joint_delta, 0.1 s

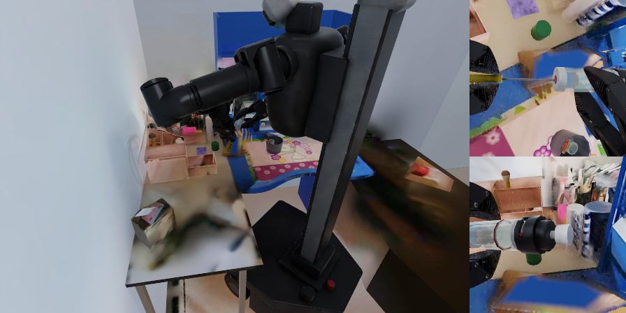R joints 23 -36 25 -137 -104 -1 -38, 337 -44 169, 63 52 -58, -43 -39 -82, 38. L joints -70 67 -95 -141 78 48 17, 279 82 153, 21 -48 -85, -92 -40 1, 11. Camera -418 845 795, 54 -61 -58, -75 -66 0

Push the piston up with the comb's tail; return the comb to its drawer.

R500500500500500500500462 L498494502503506501505489
